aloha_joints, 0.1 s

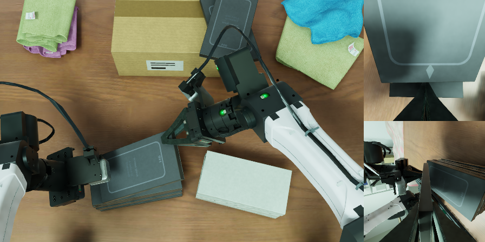R joints 27 94 70 -41 -56 27, 254 35 210, -16 84 -52, 14 -50 -86, 14. L joints 10 72 42 -61 31 90, 192 199 110, 10 -51 -85, -98 -19 0, 0. Camera 32 11 904, 35 0 -94, 0 -100 0
[0.172, 1.251, 0.735, -1.058, 0.547, 1.570, 0.00, 0.477, 1.632, 1.218, -0.722, -0.975, 0.466, 0.15]

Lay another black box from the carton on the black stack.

[0.176, 1.253, 0.727, -1.054, 0.539, 1.574, 0.00, 0.458, 1.680, 1.218, -0.741, -0.965, 0.438, 0.37]
